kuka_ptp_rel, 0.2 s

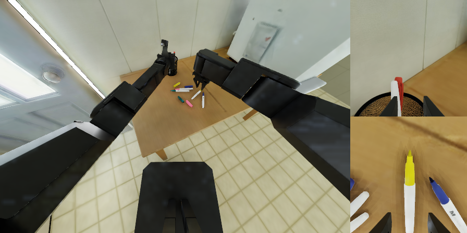R joints -63 11 68 -59 -65 -86 84, 659 -128 52, 0 -1 -100, -68 -74 1, 31. L joints 49 -6 -41 49 34 3 -1, 832 38 145, 93 -38 -4, -38 -93 1, 22. Torso joints 100. Base. Camera 220 25 470, 50 -1 -87, -1 -100 0

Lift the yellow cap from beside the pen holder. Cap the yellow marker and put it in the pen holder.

R: PTP_REL {A1 -0.40, A2 0.01, A3 1.07, A4 0.00, A5 -8.80, A6 -0.64, A7 -6.26}
R: GRIP(32.0)
L: PTP_REL {A1 -1.07, A2 -3.70, A3 0.00, A4 9.85, A5 1.11, A6 1.79, A7 -12.99}
L: GRIP(34.5)
